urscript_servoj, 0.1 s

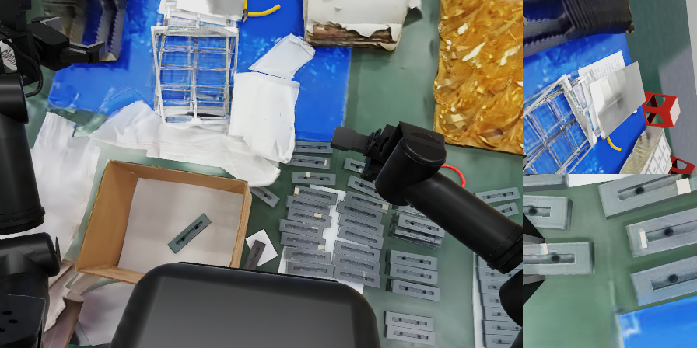R joints -42 -44 73 -97 9 60 58, 407 -247 16, 0 0 -100, 98 -19 0, 28. L joints -16 29 13 -97 -5 54 -53, 565 422 231, 74 -32 -59, -39 -92 0, 107. Camera 166 -3 876, 22 3 -98, 13 -99 0
servoj([-0.7272, -0.7755, 1.2820, -1.6967, 0.1544, 1.0520, 1.0200]) # right
rq_move(188) # right
servoj([-0.2843, 0.5119, 0.2293, -1.6854, -0.0918, 0.9388, -0.9309]) # left
rq_move(0) # left

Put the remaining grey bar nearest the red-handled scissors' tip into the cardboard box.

servoj([-0.7375, -0.7854, 1.2843, -1.7234, 0.1566, 1.0703, 1.0351]) # right
rq_move(221) # right
